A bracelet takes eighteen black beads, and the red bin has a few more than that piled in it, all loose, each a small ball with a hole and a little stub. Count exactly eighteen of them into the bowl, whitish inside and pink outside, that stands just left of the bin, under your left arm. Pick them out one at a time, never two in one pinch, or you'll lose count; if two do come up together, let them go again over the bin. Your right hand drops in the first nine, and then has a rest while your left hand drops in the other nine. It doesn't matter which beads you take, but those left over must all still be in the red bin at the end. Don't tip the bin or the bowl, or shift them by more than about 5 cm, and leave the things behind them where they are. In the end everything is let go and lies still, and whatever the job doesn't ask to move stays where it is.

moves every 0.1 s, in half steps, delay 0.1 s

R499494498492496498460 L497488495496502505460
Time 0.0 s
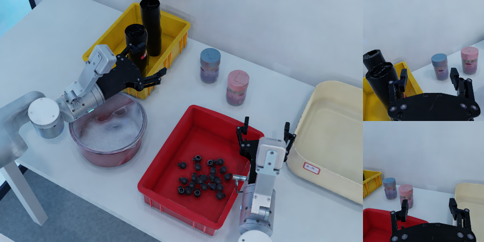C554 R540678375519497598598498481071e507682233 L485679418579498562561522424070e371680326

R496488497486492496460 L492474490494504510460
R494472494476484490469 L474452478489508517469
R490466490465476487488 L458444466484510525487
R484462488464474485500 L440444462485510527500
R479470487464476485500 L429454464483510528500
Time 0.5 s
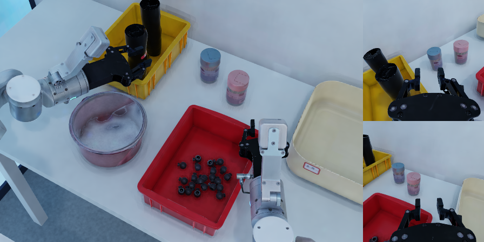C554 R536676373505520598599490497028e517678232 L479672412581518556553521418028e363675329

R472484486462476485500 L420470471484510529500
R468492488462474485500 L417474478484510529500
R469496490463474486500 L412486485483510530500
R472502490463474486500 L411486492484510529500
R475506491462474485500 L410492502484510529500
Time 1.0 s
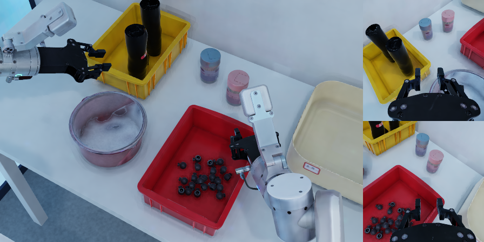C554 R527677368485558580595485528028e537665241 L456667404576551540537516408028e346659335

R479508491462474485500 L410496507484510529500
R480508493463474484500 L406500516485508531500
R481510495463476484500 L406502516485508531500
R480510493462476485500 L408506519483508532500e464390522
R480510493462474485500 L409510521481508531500e479404523
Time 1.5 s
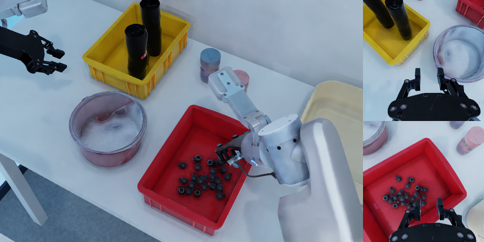C554 R520683364478582552584489553028e549649255 L436668404565573523525509403028e335640341

R482508496464476485500 L413504528484508529500
R483508498467478486500 L422502529487506526500
R489504501476484490500e504424557 L449496524493504516500
R495500503487490493500e503438537 L470494517496502509500
R505498504494496494500 L486496508
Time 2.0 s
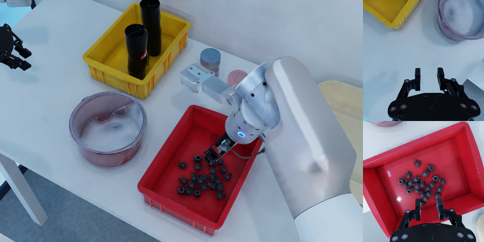C554 R515686362479595521572501569028e552631272 L417671409547588508517500401027e334627346

R502498503 L498496505e499488503
Le498490501
L497498504
hold
hold
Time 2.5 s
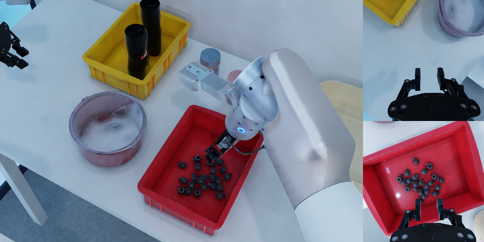C554 R515686362480596520572500570028e552628274 L417671409547588508517500401027e334626346

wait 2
R477512496
R458526494
R428556490497498499500
R412578489496500497500e483500535
R429570491e488490532
R470554499496498493500e489496525
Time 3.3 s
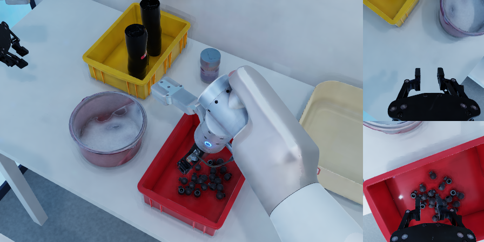C554 R501697361480596519572501569028e550632277 L417671409547588508517500401027e334626346

R489526501
R496508500
hold
hold
hold
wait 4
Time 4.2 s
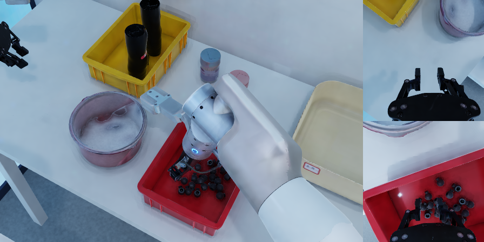C554 R499702361483597518571500570028e548632280 L417671409547588508517500401027e334626346

R496522505
R490544508
R487548505
R488544502
R496528500
R500518496e503488501
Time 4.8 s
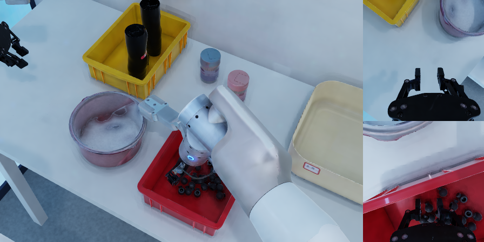C554 R497712362483597518571500570028e546635282 L417671409547588508517500401027e334626346

R506506494e508478498
R515498494
R510498497500502500472
R502498499501500502472
R500498500500500500484
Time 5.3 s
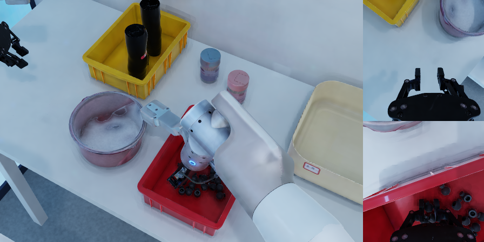C554 R498712361482597518571500570013e547634281 L417671409547588508517500401027e334626346

R502500499500500500488
R500500500500500500488
R500498500500500500488
R503482498
R506464494
R515430490
R520404487e526428481
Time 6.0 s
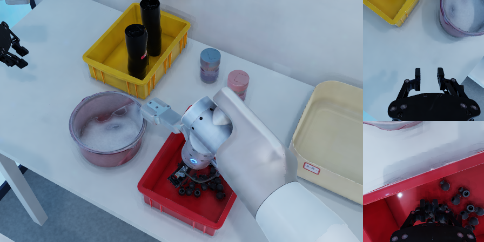C554 R499708360482597517571501570013e548631280 L417671409547588508517500401027e334626346

R521416493e523430483
R521440497
R511472496
R504490500
hold
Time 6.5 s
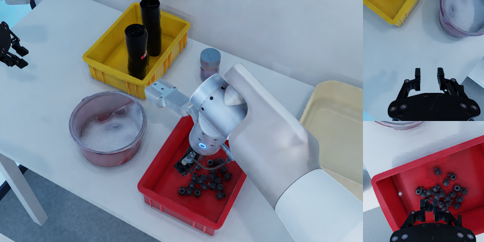C554 R502693358483597518571500570013e552620278 L417671409547588508517500401027e334626346

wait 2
R484498509501502502490
R468496520
R435488543504506503490
R417478560506508503490
R410472568507506501490
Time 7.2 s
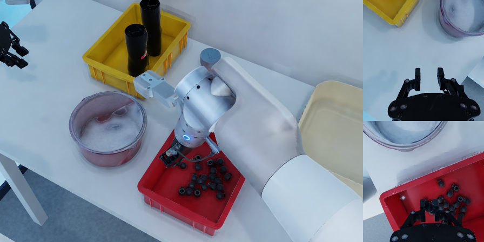C554 R493692364481596520575501567013e548620284 L417671409547588508517500401027e334626346

R405474569505508502490e440474577
R403486568505508502490e432490575
R404496570505506502490
R406530561505508504490
R412556556506508506490
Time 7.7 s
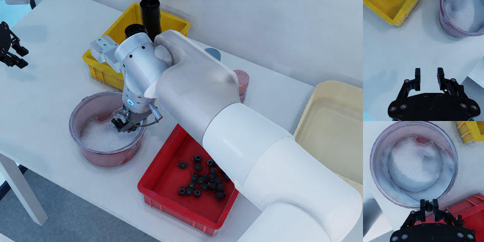C554 R468689383481594528580498559013e531618303 L417671409547588508517500401027e334626346

R433582535501508506490e442528535
R454592523502508503490e452524524
R482572512502506499514
R488550502500502500510
R495524503500502500507
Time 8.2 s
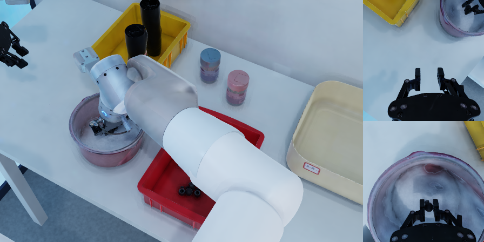C554 R458705389480593531584500555018e521625309 L417671409547588508517500401027e334626346

R496510497
hold
hold
hold
R505482497
R514462492498502501500
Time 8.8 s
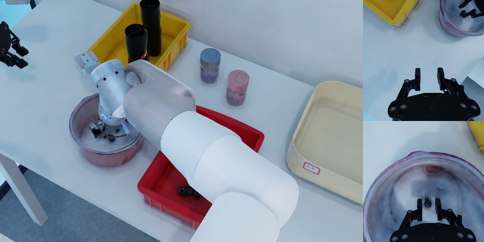C554 R457707389480593531584500554022e521625309 L417671409547588508517500401027e334626346

R539424488499506498500
R558400481498510497500e547428478
R579400477498510497500e559416467
R601414471499510494500
R616456461497510495500
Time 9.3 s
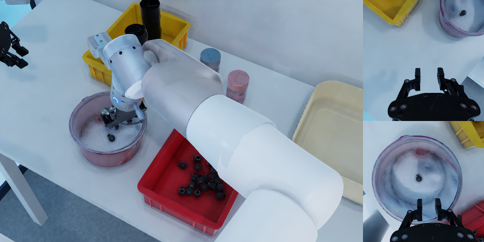C554 R472687381484595527588501548022e532613302 L417671409547588508517500401027e334626346

R617488456498510497500
R613528453496512497500e556474439
R609554453494512497500e543480446
R601566460494510494500
R585570464495510496500
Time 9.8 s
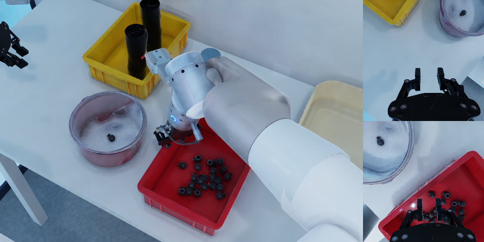C554 R497692372488596526591500541022e544608290 L417671409547588508517500401027e334626346

R554558470495506498500
R532540480496504500500e505490493
R514518492e498482501
R512502498
R502496503
